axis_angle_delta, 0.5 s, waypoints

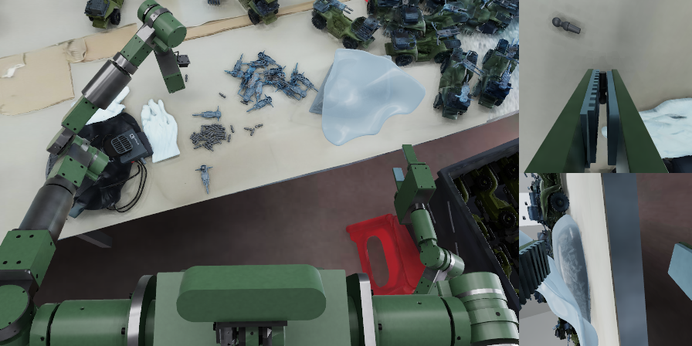R 400 -399 15, 93 0 -37, -37 3 -93, 86. L 618 206 55, -1 0 -100, -94 -34 1, 5. Camera 20 -3 1099, 31 -2 -95, -2 -100 1

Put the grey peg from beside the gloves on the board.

right rotation: -0.92 0.33 0.21 0.1
left position: 3.8 1.1 -4.1; rotation: 0.02 0.01 -1.00 20.2; gripper: 0.0
